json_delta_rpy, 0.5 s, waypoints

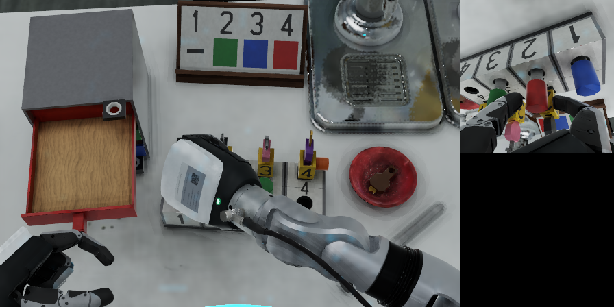R 332 37 103, 45 -22 -87, 44 90 0, 34, tips 11 108 170, 8 163 177, -1 112 105, -22 117 102, -41 128 102. L 190 163 166, 4 -96 -27, 95 13 -30, 40, tips 13 106 164, 20 168 177, 17 111 102, 38 117 97, 57 126 94. Camera -18 -4 843, 48 3 -88, 2 -100 -3

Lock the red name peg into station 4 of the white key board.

{"right": {"position": {"x": 4.7, "y": -3.2, "z": -4.8}, "rotation": {"roll": -0.1, "pitch": 0.1, "yaw": 0.0}, "grip": 0.00, "thumb": {"thumb_x": 0.0, "thumb_y": 4.3, "thumb_z": -1.5}, "index": {"index_x": -0.3, "index_y": -4.8, "index_z": -1.3}, "ring": {"ring_x": 0.0, "ring_y": 0.0, "ring_z": -0.1}, "little": {"little_x": 0.0, "little_y": 0.0, "little_z": -0.1}}, "left": {"position": {"x": 0.0, "y": 0.1, "z": 0.1}, "grip": 0.49, "thumb": {"thumb_x": 0.0, "thumb_y": 0.3, "thumb_z": -0.1}, "index": {"index_x": 0.0, "index_y": -0.6, "index_z": -0.1}, "little": {"little_x": 0.0, "little_y": 0.0, "little_z": -0.1}}}
